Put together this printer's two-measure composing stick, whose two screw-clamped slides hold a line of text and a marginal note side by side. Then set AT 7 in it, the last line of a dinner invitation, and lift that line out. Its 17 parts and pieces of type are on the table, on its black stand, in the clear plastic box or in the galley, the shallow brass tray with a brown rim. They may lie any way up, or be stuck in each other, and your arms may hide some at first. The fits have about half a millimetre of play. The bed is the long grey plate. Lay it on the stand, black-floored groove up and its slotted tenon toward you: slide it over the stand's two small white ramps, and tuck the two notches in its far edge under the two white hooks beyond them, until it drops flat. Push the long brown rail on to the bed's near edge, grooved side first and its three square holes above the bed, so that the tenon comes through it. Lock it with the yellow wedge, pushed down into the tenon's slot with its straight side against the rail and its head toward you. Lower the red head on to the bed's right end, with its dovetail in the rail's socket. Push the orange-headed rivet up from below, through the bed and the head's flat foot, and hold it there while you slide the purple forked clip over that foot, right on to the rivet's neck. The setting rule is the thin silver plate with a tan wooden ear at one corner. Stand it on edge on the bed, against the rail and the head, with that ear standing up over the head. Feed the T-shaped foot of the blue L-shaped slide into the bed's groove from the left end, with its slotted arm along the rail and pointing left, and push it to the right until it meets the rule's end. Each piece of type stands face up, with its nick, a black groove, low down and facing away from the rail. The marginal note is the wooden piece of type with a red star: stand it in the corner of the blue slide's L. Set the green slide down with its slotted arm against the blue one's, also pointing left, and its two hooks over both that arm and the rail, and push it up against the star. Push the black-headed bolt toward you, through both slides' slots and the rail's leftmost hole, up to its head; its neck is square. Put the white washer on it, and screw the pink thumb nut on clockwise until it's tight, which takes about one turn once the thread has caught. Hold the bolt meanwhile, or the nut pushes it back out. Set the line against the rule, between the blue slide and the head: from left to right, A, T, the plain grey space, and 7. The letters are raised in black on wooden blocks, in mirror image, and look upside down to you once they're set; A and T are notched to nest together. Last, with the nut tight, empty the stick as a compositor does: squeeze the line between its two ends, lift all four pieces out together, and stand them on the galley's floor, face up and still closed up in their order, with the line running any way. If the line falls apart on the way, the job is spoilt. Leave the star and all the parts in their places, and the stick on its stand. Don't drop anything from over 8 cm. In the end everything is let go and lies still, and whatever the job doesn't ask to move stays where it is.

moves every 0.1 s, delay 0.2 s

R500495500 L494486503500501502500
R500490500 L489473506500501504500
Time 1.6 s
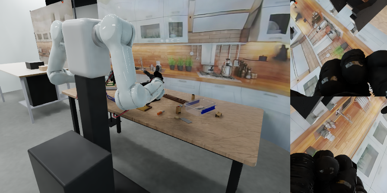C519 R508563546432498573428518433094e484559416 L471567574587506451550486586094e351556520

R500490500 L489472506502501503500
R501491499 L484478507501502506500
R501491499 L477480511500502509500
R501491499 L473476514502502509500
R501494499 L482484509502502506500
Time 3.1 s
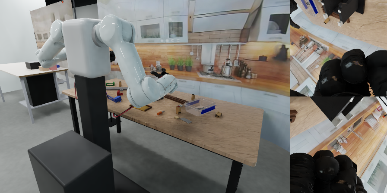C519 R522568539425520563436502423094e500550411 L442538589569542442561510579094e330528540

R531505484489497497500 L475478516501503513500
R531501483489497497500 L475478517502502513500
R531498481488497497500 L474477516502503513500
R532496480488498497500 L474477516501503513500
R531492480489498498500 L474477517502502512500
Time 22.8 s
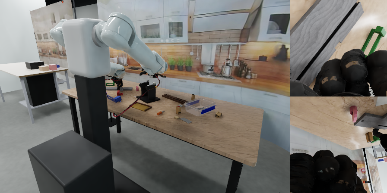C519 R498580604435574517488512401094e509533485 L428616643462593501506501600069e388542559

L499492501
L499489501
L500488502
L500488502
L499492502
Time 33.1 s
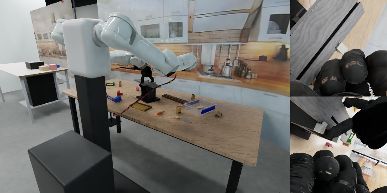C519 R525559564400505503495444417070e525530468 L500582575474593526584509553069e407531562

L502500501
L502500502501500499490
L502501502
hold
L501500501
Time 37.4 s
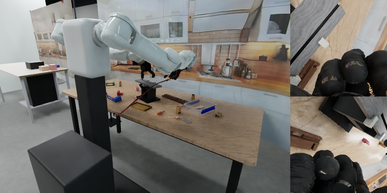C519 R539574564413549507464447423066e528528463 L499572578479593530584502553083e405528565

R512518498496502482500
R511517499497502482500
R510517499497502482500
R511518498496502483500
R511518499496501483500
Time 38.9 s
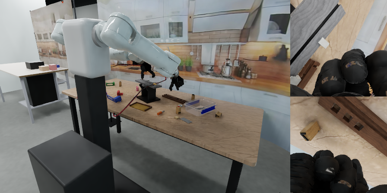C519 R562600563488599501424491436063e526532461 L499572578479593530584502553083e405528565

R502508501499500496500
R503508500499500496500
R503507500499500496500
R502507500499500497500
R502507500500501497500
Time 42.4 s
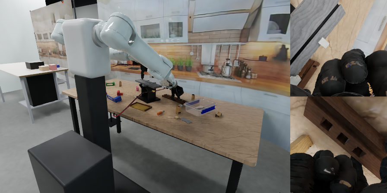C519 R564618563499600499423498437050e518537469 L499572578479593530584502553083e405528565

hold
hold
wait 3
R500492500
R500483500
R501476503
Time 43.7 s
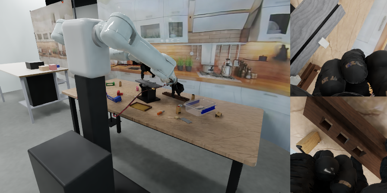C519 R564611561498600497423497437049e522535465 L499572578479593530584502553083e405528565

R501494506
R501494506
R500495505
R500497503
R500498502
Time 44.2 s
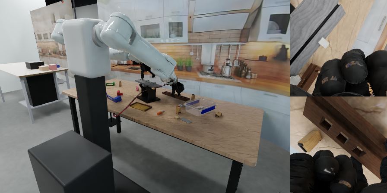C519 R564610562499600498423498437049e522535465 L499572578479593530584502553083e405528565

R499499502
hold
hold
hold
hold
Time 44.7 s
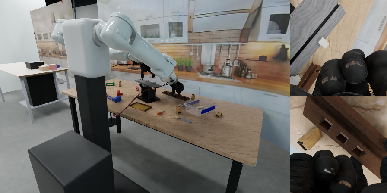C519 R564610563499600499423498437049e524534463 L499572578479593530584502553083e403528566

R495488492500499504490 L490497507494499500500
R490476484501498508490 L481495514489498499500
R494477484501498507490 L482494519491496498500
R493479483501498508490 L483496516491496499500
R488477481502497511490 L484495513489497499500
R490473478502497511490 L483494516489497499500
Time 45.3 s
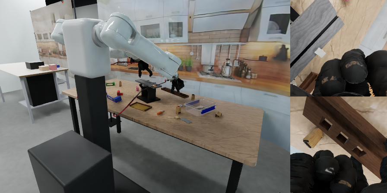C519 R559599557484599501426489434049e528531455 L492570583479597512583511555083e397527568

R496484485501499506490 L489497511494498499500
R495484487501498507490 L489495510493497499500
R488479482501497512490 L486492508488497499500e487490507
R494476481501498510490 L486490513489496499500e487489507
R494476481502497511490 L487487513490496499496
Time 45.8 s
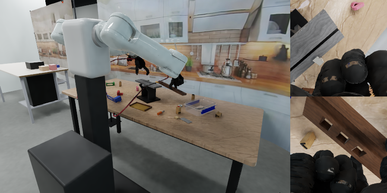C519 R554589550468595503432479430049e532527445 L486567586481598494581519555083e391526570

R489475480502496513490 L487484508487496499500
R495480483501498510490 L489486508490496499500
R493478482502497512490 L491484507488496499492
R488473478502496516490 L489481504484496499492
R491469476502497516490 L490477506484494498489e494484507
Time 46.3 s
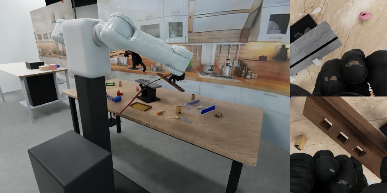C519 R548576542447585503443467425049e534522434 L481560588483594471579531554075e387521573

R491470477503496516490 L491478504483494498492e494483507
R489471477503496517490 L491478505484496497489
R489472478502496517490 L492478504485497495492
R485474484502496517490 L492478502485499492490
R481475489502497517490 L492479501485500490493e484493502
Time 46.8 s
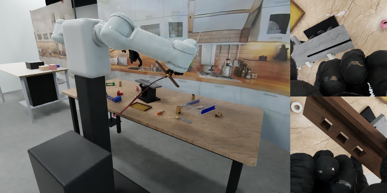C519 R541559531423563502462456419049e535518427 L477549588490581443578542547055e384517575

R476480496502496516490 L492481501486500490489e483493502
R473484502503496515490 L491482503488499491492
R480492503502497511490e497511504 L494488502492499494500
R479496506501497511490e497514509 L495489501491500495488
R473495513502497514490 L496484497488501492488
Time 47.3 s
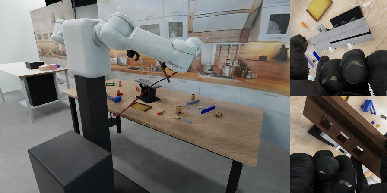C519 R529549530409540499480452415049e535519426 L473538587502566425585538536038e378515575

R478497510501497511490 L497488500491500494500e491495501
R478498511501497511490 L499490498491500494500e492494501
R473498515502497514490 L500486496490500493500
R475500513501496512490 L500489496491499494500
R475500513501497511490 L505494494491500494500
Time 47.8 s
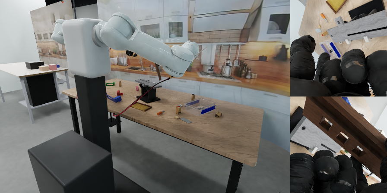C519 R517545536402519495495453412049e533525432 L473530584508550414591532527025e376515575

R472497516502497513490 L509495490490500493500
R472498515501496512490 L511496489490500494500
R472499515501497511490 L512501489491501494500
R472497515501497511490 L514504489491501494500e506508497
R474498513501497510490 L512506490491500495500e505507497
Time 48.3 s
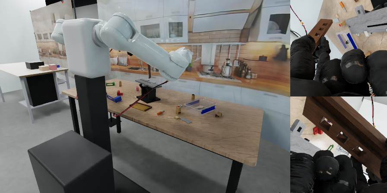C519 R502542545401498490510457410049e530532441 L478527578513532406595524521025e377519574

R479499510501498508490 L510507493493500497500
R483500508500499506490 L510506493494501497500
R487501507500499504490 L510505493495501497500
R489501505500499503490 L508504494496500497500
R491501504500499503490 L506504495496500498500
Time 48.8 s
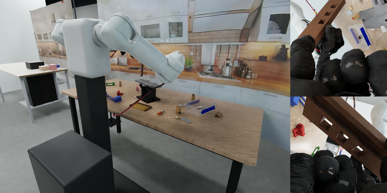C519 R494541550402488487517460410049e527536446 L483529574513521403596520517025e380523572

R492501503500499503490 L505503496497500498500
R493501503 L506503497497500498500
R493501503500499503490 L505502497497500498500
R492501503500499503490e494507505 L505502497497500499500
R494502502 L504502498
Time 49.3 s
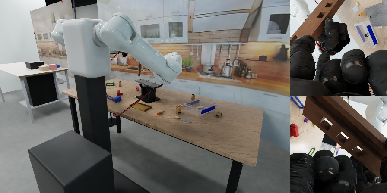C519 R490540552402484486519461410049e525537448 L486530572513515402597517516025e382525571

R498501500 L502502499
R500501500
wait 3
L501501490500499499500
L502502481
L501502481499501499500
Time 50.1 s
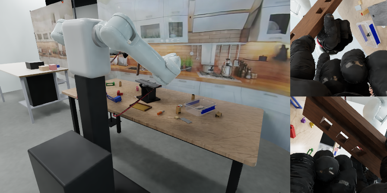C519 R489541553403482485521461410049e524539449 L488530570515513402597516517025e383526571

L501502485
L501502487
L500502488
L500502493
L500502494
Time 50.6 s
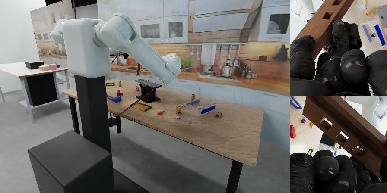C519 R489541553403482485521461410049e524539449 L489530562514512402598515516025e380529569

L500501494
L500501493
L500502493
L500502493
L500502496500499500493
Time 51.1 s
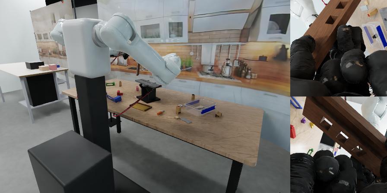C519 R489541553403482485521461410049e524539449 L489531559514512402598515516025e379530569

L500501499500499500493
hold
hold
hold
hold
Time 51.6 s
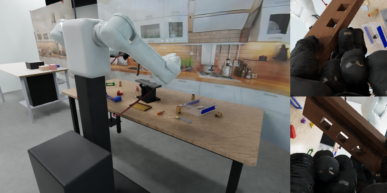C519 R489541553403482485521461410049e524539449 L489531558515512402598515516018e378530568

L500500501500500500493
L500500501500500500493
hold
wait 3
L500500501500500500492
L500500500500500500492
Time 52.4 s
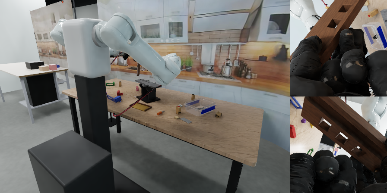C519 R489541553403482486520461410048e524539449 L489531558514512402598515516012e378530568

L500500500500500500492
hold
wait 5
R499503498500500500518
R498506496500500500518
R499505497500500500514
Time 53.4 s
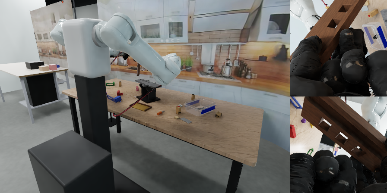C519 R489541553403482486520461410048e524539449 L489531558514512402598515516012e378530568

R502504500
R507504501
R510505502
R519505504
R523505504
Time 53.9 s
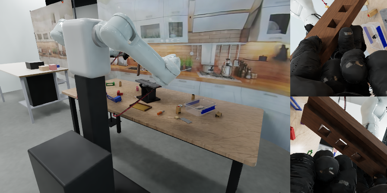C519 R489542551403482484521462410059e524539449 L489531558515512402598515517012e378530568

R518504504
R515503504
R515502504
R516502504
R514502504
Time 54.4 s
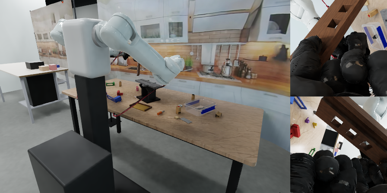C519 R497544552403482484522461410059e525538452 L489531558515512402598515516012e378530568

R512502504
R511502503
R511502503
R511502503
R509501503
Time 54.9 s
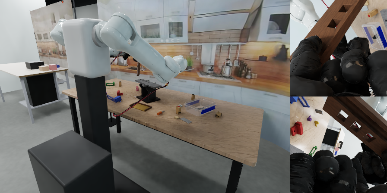C519 R501545553403482484522461410059e525537454 L489531558515512402598515516012e378530568

R506501502
R504501501
R504501501
R504501501
R503501501
R502500501
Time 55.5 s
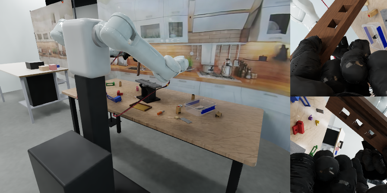C519 R502545554403482485521461410059e525536455 L489531558515512402598515516012e377529569

R502500501
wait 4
L492504496508499502493
L484507493515499505493
L485513494518499506493
L492518496518499506493
L496519497517499506493
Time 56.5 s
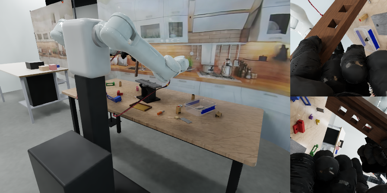C519 R503545554403482485521461410059e525536455 L485534556515530406596517521012e373527569

L498518498518498506493
L499516498518498506493
L499515498517499506493
L499515498517499506493
L499515498518499506493
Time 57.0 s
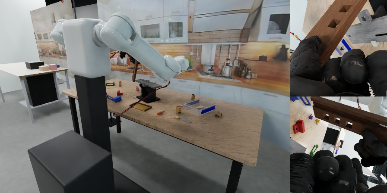C519 R503545554403482485521461410059e525536455 L484544556513560421593520530012e370523571

L500515498518500506493
L500515498518500506493
L500514497517499506493
L500514496517499506493
L501515496517500506493
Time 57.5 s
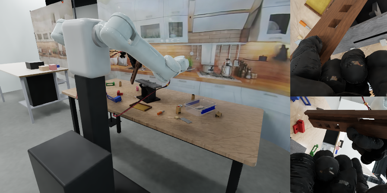C519 R503545554403482485521461410059e525536455 L483553557505586449589519541012e373520573

L501515496517500506493
L501515496518499506493
L501515496518500506493
L501515495517500506493
L501515496517500506493e524501499
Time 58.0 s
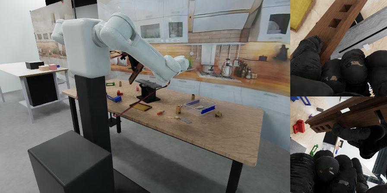C519 R503545554403482485521461410059e525536455 L483561557497597476586515549012e380519574

L501516496517500507493e526500499
L501518495517499507493
L502518496517500506493
L502519497517500506493
L502520499518499507493e536489495
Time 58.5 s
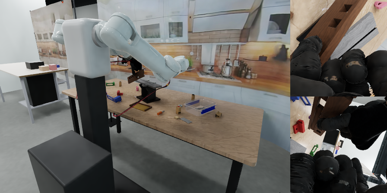C519 R503545554403482485521461410060e525536455 L483570556485598511583507555012e396517573

L502521498518499507493e540487493
L504519501517500506493
L505518501513500505493
L504515502510500504493
L503510501507500502493e523483494
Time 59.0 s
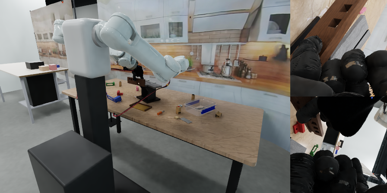C519 R503545554403482485521461410060e525536455 L484579556475590535581500558012e409514570

L505503504505500501493e517485496
L508499507504501501493
L508500506
L506502505
L506502504
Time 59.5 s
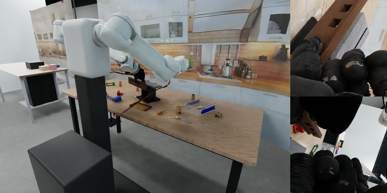C519 R503545554403482485521461410060e525536455 L486582558472587541582499558012e417511567

L506502504502500500493e509493497
L504500503e508492497
L503499503
L501500502
hold
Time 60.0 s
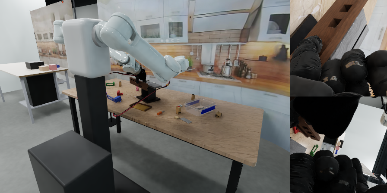C519 R503545554403482485521461410060e525536455 L488582559472586542581498558012e419509567

hold
L503499502499500500493
L505499503
L505499504499499500493
L504500503498499501493
L503500502e504494499
Le504493499
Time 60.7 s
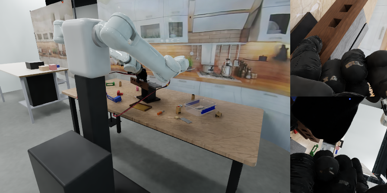C519 R503545554403482485521461410060e525536455 L490582560472587540581500558012e419509567

L501499501
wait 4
L501500501
L502500501
L503499502501499500493
L503499502e506493498
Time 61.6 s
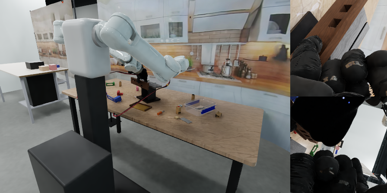C519 R503545554403482485521461410060e525536455 L491582560471587540581500559012e420507566

L503499502e505492498
L504499503
L503499502
L502499501
hold
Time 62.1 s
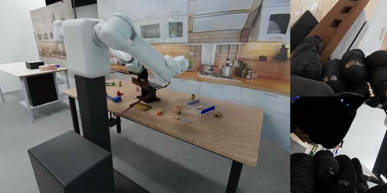C519 R503545554403482485521461410060e525536455 L492582561471587540580500559011e422506566

hold
L502500502500499500494
L504500503500498501494
L505500503500498501494
L505500503500497501494
L505500502500497501494e509493495
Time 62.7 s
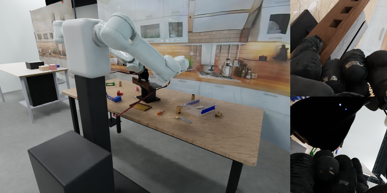C519 R503545554403482485521461410060e525536455 L493582562469587539579500561011e423505565

L505500502e509491495
L504499502
hold
hold
hold
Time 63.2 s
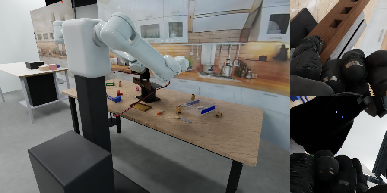C519 R503545554403482485521461410060e525536455 L495582563468586539578501563011e426504563

L501500501500499500494
L502500502
L503500502500498501494
L503500502e507495496
L503500502e506493496
L504499503
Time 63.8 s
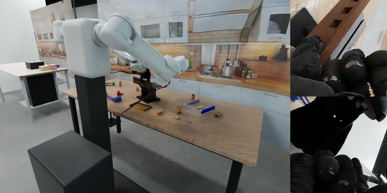C519 R503545554403482485521461410060e525536455 L496582564466586538576502565011e427504562

L502500501
hold
hold
hold
L501500501
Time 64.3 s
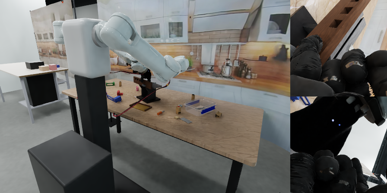C519 R503545554403482485521461410060e525536455 L497582564466586538576501565011e428502562

hold
L502500501
L503500501500499500494
L503500501e505495497
L502500501e504493498
L502499501
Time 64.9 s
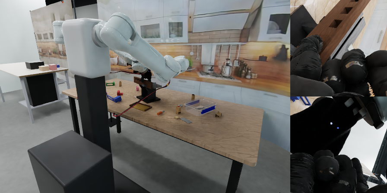C519 R503545554403482485521461410060e525536455 L497582565466586537576502566011e428502561

hold
hold
hold
R505494495 L499499501499500500518
R510488490 L499498502499500500518
R513484487 L499499502500500500509
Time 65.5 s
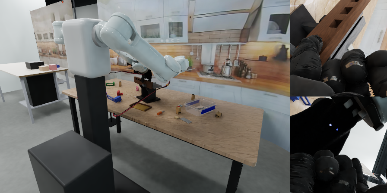C519 R504544553403482486521461410060e526536454 L498582565466586538576502565016e429501561

R512484488
R512484488 L500498498
R512484488 L501495498
R512484487 L503487495e505486497
R512484487 L504482494e506481496
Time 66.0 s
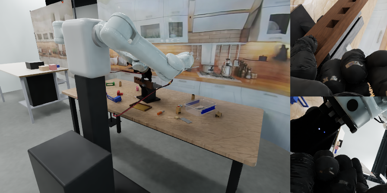C519 R510537547403482486521461410060e528533450 L498580566466586538576501565021e429499561

R507490493 L506481495
R502496498e505492497 L504486496
Re505493498 L503490496
R499502499 L502492497
L502493497e504488496
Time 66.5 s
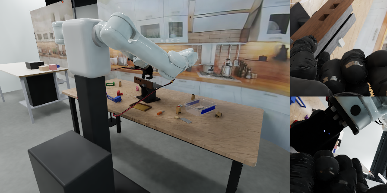C519 R513533544403482486520461410060e530530447 L500573564466586538576501566021e431493560

L502493496e505487495
L503491498
L502493498
L500497498
Re503495499
